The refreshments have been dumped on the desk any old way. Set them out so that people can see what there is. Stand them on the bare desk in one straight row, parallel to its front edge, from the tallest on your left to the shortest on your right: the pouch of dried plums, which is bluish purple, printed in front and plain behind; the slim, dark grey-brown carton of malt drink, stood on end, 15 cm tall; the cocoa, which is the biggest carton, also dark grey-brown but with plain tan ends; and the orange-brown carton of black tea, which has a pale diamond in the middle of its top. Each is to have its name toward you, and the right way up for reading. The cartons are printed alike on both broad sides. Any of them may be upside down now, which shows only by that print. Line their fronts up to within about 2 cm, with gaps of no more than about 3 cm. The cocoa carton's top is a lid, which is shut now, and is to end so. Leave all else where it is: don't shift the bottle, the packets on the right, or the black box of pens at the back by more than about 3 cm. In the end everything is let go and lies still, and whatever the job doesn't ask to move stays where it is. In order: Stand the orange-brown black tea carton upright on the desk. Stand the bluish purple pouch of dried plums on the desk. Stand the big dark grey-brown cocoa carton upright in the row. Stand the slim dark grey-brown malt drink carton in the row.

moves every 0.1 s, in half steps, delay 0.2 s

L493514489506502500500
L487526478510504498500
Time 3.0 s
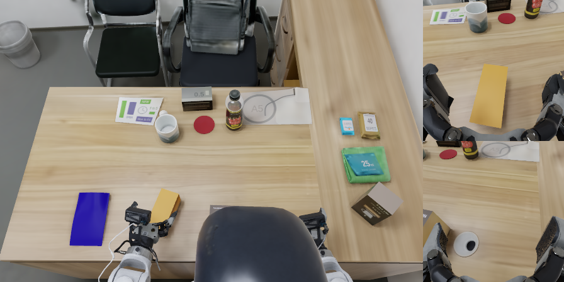C562 R567761325484528595599501516121e595733189 L452754328519526595598499481120e431731189

L478548464506504500495
L476552457507504501495
L476556451504504501494
L477556449502504501500
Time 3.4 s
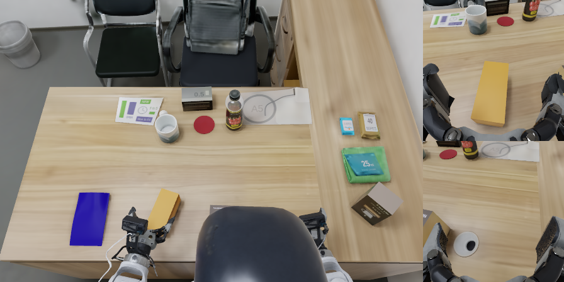C562 R567761325484528595599501516121e595733189 L449758323522518596598499478118e430728186

L479552451
L480550455500504500500
L486534470
L487532476499506502500
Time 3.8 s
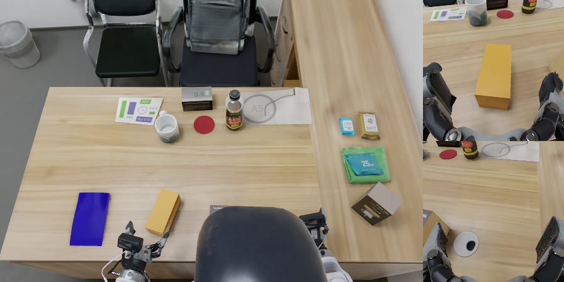C562 R567761325484528595599501516121e595733189 L446767314524515596597500476113e428723182

L491528477500508500500
L488530477500506500500
L490524481500506500500
L495516488
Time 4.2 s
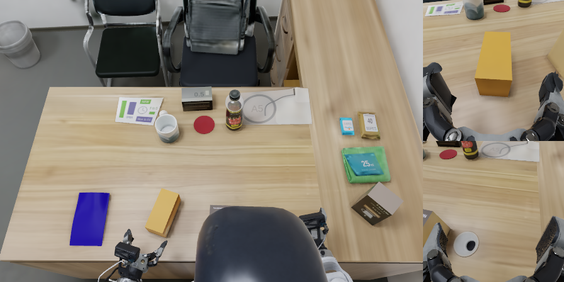C562 R567761325484528595599501516121e595733189 L443774309528514595596500471113e426721182

L497514495
L498514499502502501500
L500518500500504500500
L502518501500506500500
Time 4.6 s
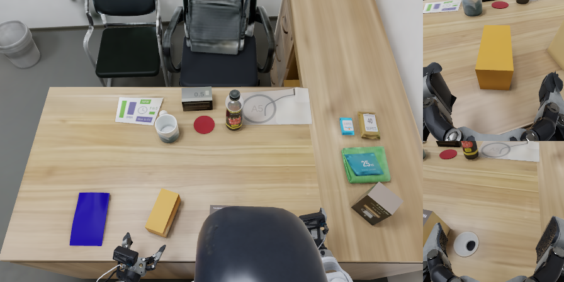C562 R567761325484528595599501516121e595733189 L442776307530514594595500470113e425722182

L502516501
L500516500
L501510498
L503504500
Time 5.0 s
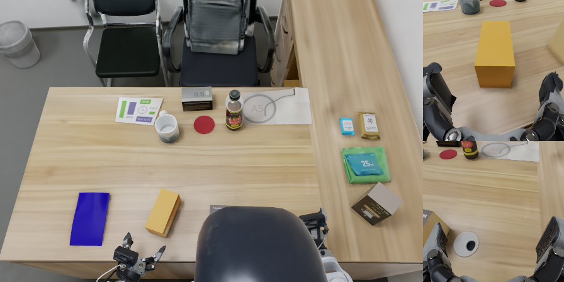C562 R567761325484528595599501516121e595733189 L442779307532513594595500468113e424723184

hold
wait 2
L509518523501504498500
L515530544
L515526544
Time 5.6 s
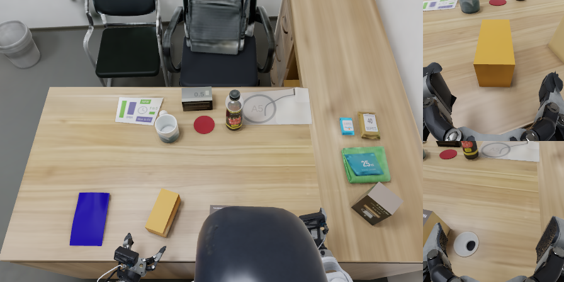C562 R567761325484528595599501516121e595733189 L443781309533513593594500467113e424725186

L514522536
L511520530
L508518528
L508514522
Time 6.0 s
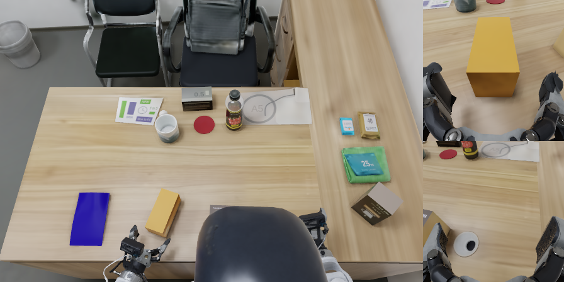C562 R567761325484528595599501516121e595733189 L446786316534513593594500466113e424731192

L507512516500500500478
L507510514500500500478
L505510512500500500486
L505508512
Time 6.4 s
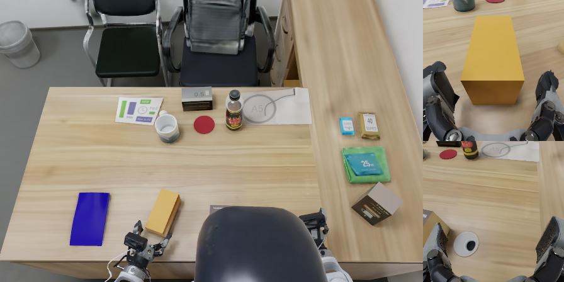C562 R567761325484528595599501516121e595733189 L447789320534513593594500465094e425735196

L502506510
L504506508498500499460
L504508508498500499460
L503504505500500500460
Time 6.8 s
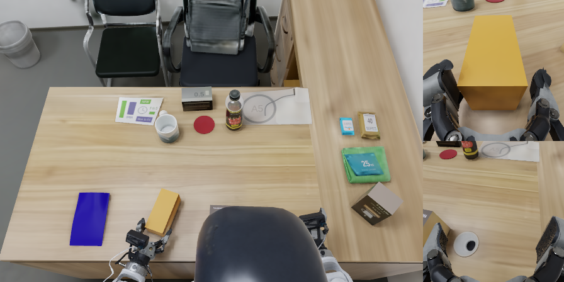C562 R567761325484528595599501516121e595733189 L447790322534513593594500465086e425736197

L503504500500500500460
L501502498498500499460
L501502498498500499460
hold
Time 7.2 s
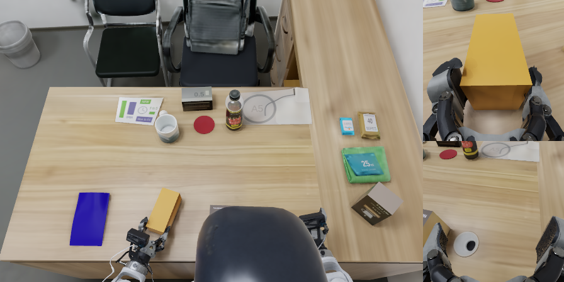C562 R567761325484528595599501516121e595733189 L448790323535513593594500465073e425736198

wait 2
R484492507506494492500 L507484501495500493490
R467486514514488486500 L512466502490500487490
R449480520520484480500 L522458505482500477490
R441480524523482475500 L524454512479498472490
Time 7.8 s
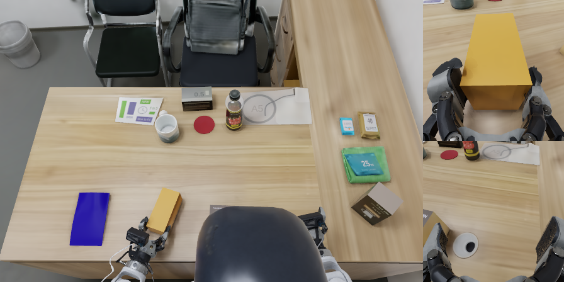C562 R564759326482524595598495520121e596734191 L449788322536516592593494465073e426736197

R438476524525480477500 L528454516478498471490
R441476521523480475500 L528458516478498471490
R441476518525480474495 L531456519479498469490
R440476515523480475495 L533454523479498469490
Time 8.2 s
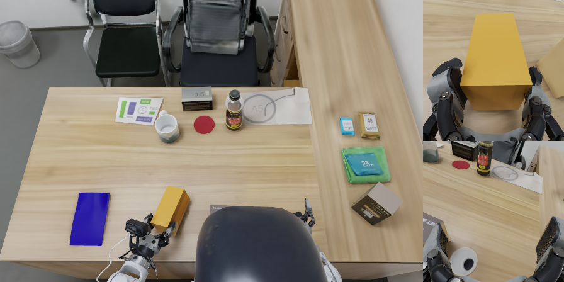C562 R552755331473513595591473530121e599738197 L455782324539525589590468470073e428735195

R443478515523480475495 L535452527480498470490
R443476515526480475500 L537450531482498469490
R444478513526480475500 L540450531480498468490
R446480512523480475500 L544448532480498468490
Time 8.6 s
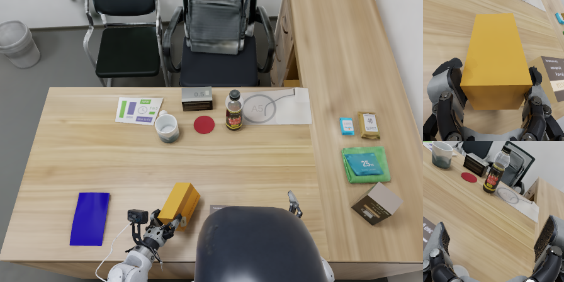C562 R542751333462503593581453535115e601741204 L462776327544531584581447478073e430737197

R448486512523480475500 L545446533480498468490
R450490510525480474500 L547446534480500468490
R454498508523480472495 L546444536480500468490
R457500508522480474495 L544444535480500468490
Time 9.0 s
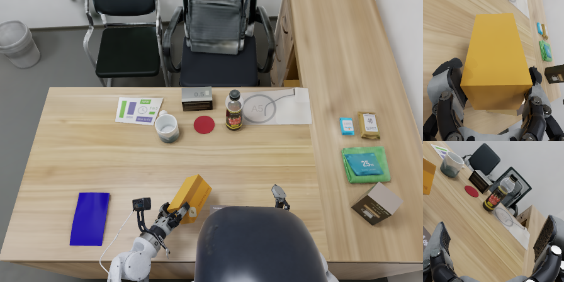C562 R530747335448495585564431535115e604744213 L472767333551535578564424492073e434743205

R460508508523480475500 L545444533480502468490
R464514509523482475500 L545448533480502470490
R479512506514490483500 L528464523490502481490
R483510504512490486500 L523468519490502484490
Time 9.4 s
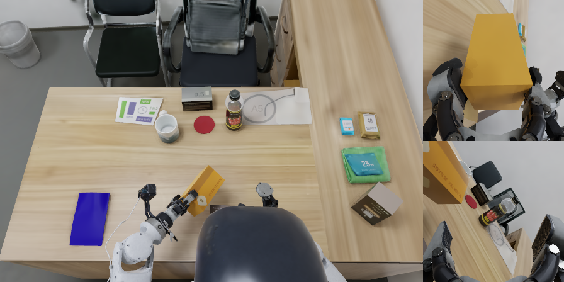C562 R522749336435492576545416530110e606745221 L481758338560536572546411506073e438747214

R481514505513488485500 L523474519486502483490
R484516507512490486500 L524466521489502483490
R488510505509492489500 L518476515493500486490
R486508507506494492500 L515480513493500489490
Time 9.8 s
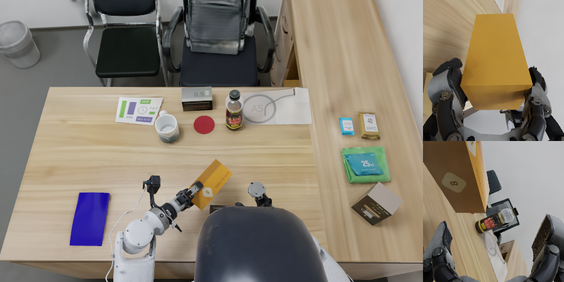C562 R519751337430493571536410526110e606745226 L485754341564535568537408512073e441750221

R487506510505496494500 L514484509492502491490
R487504510504496495500 L512482510496502492490
R487504510504496495500 L511484509496500492490
R488504508504496495500 L509486508495500493490
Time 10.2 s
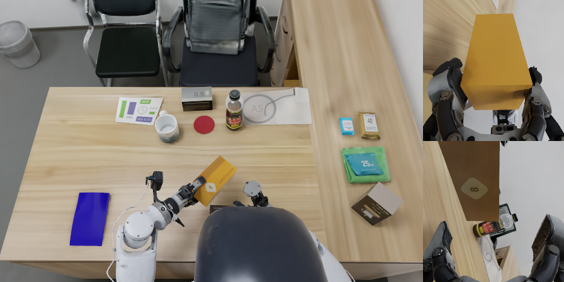C562 R516752339427493568530407523110e606746230 L488751343567534566530406517073e443751226

R486504507504496495500 L512484507495502493490
R489504507 L512486507495502493490
R493502505 L506490505
L500494503
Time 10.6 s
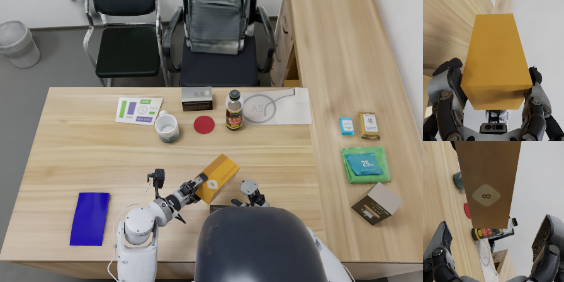C562 R514753340425494566526406521110e605747232 L490749344569534564526406521073e444751229

L502496501
L500496503
L499496502
hold
hold
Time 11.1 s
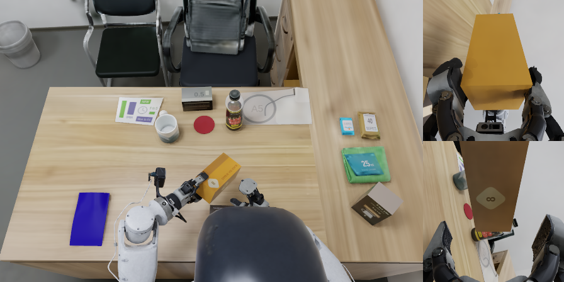C562 R513753341425494566526406521110e605747233 L491748345570533563525406521073e444751230

hold
R484498516
R471498531497498500500
R478494526
R481494523
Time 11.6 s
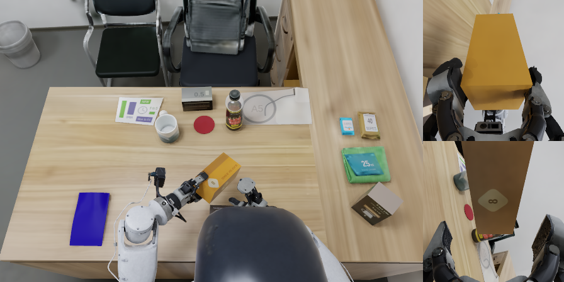C562 R511754342425495566526406522110e603748235 L490748345570533564525406521073e444751230

R478498520
R478498520
R484498516
R488498514500500500481
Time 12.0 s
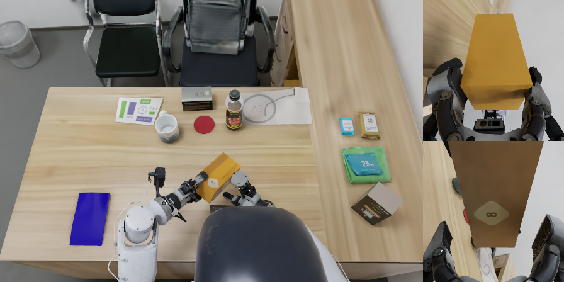C562 R506753347424495565526406522110e599750240 L490748345570533564525406521073e444751230

R490498512500500500481
R490498512500500500488
R488500511
R492500509500502500460
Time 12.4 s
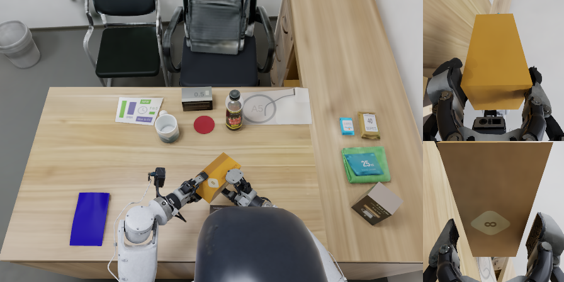C562 R504752349424495565526406523093e597750242 L490748345570533564525406521073e444751230

R494500508500502500460
R496500505500500500460
R497500503500500500460
R499500502500500500460 L504500498
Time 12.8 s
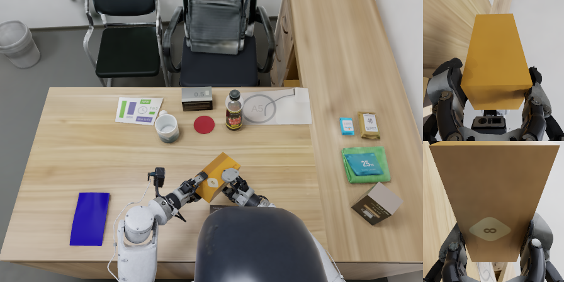C562 R502752351424495565526406522069e595751244 L490748345569533564525406521073e444751230

R500500500500500500460 L504500498
L504500498
L504500498
L504500498
L504500498
L504500498500500500537
L504500498500500500537
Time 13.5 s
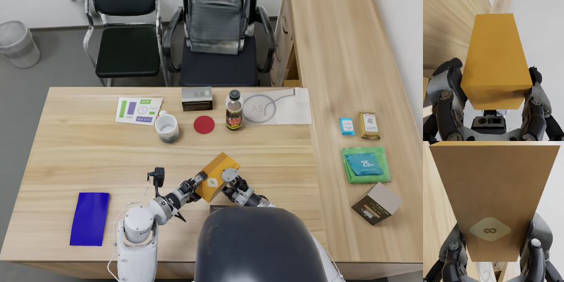C562 R502752351424495565526406522068e595751244 L490748345569533564525406521073e444751230

L504500498500500500532
L497504500500500500512
L497504500
L496502502
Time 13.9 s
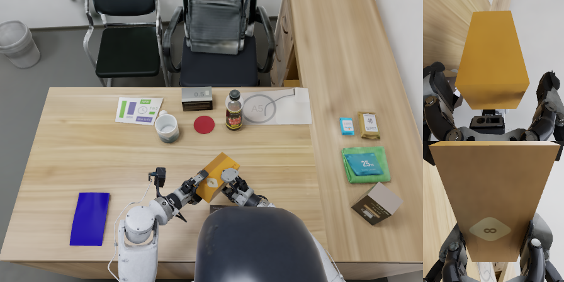C562 R502753351424495565526406523068e595751244 L491747344570533564525405521109e444751230

hold
hold
L483494489
L470488477
L453486469500500503500
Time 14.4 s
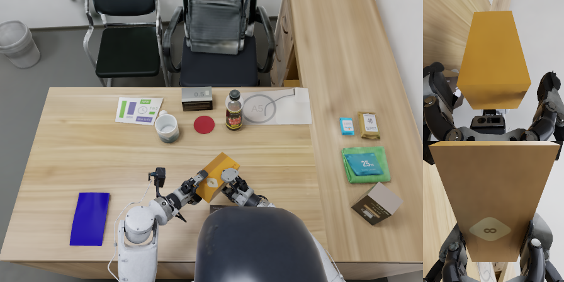C562 R502753351424495565526406523068e595751244 L490748344570532564525405521109e444751229

L443486465499502504500
R519506505488502498490 L434490473498504509500
R535510511478504495490 L429496482497506513500
R552512515471504491490 L430506499496508517500
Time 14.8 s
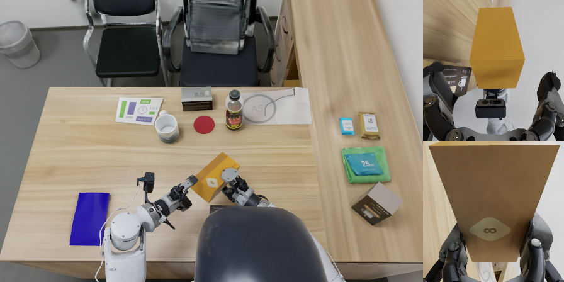C562 R502753351424496565526406524068e595751244 L481745338570534562527406521109e439750226

R558514515466502490490 L432514513496510520500
R564516514466502487490 L434522526496512520500
R565516513469504484490 L436524530496512523500
R566518511469504481490 L437526531495512525500e413464544
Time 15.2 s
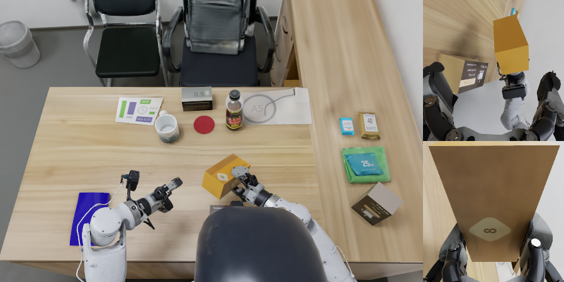C562 R513757353426516565521413545068e600749244 L468747338570544556539411522109e426748230

R564522507470502480490 L437526528495512525500e411456540
R564522507471502478490 L435532524497512526494
R564524504471502478490 L439530522495510525494
R564524504472502477490e533470533 L438530521494510526488e439452532
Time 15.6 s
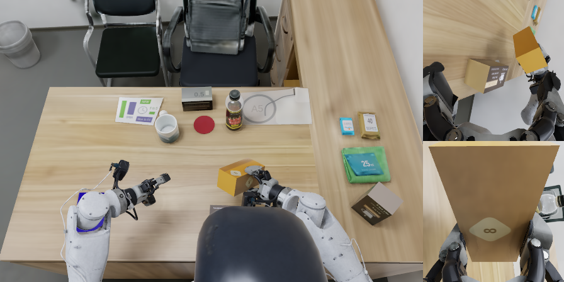C562 R527764354432545558508426567068e606745247 L453753344565559548557420520108e409740239

R566528503474504475490e537466537 L438530521495510527491e436446530
R565532500475502471490 L435532518495510527486
R559532498473502472490 L439532517495510527491
R558528496473504472490 L436530517495508527486
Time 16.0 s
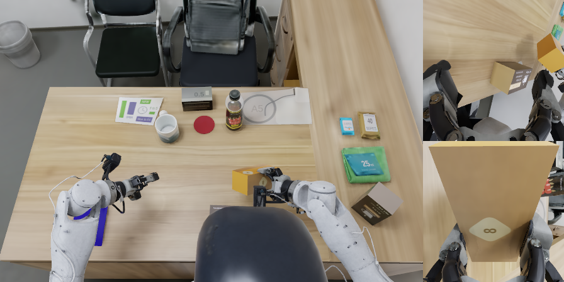C562 R539769354442564549499439579068e611740253 L442759347558570542570431519095e400732245

R560530493475506471490 L436530517495508527491e460448526
R557528491475506471490 L435530516495510527486e461446527
R552528488475506471490e521448546 L432532513494510529491
R552524488475508471490 L436530514494508526486
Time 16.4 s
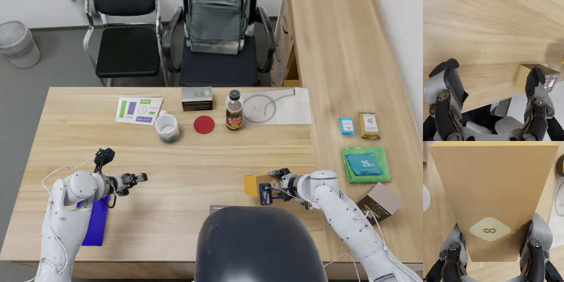C562 R551777351459585535492459591068e617730262 L428766351544582536584448515077e393724251

R548522486475510471490 L437528515494508526490
R540520484476510472490 L436528517495508527486e487466531
R534520481477510475490e498458546 L436528517497508526491e488466529
R534526479475512474490e497456547 L432528516494508526490
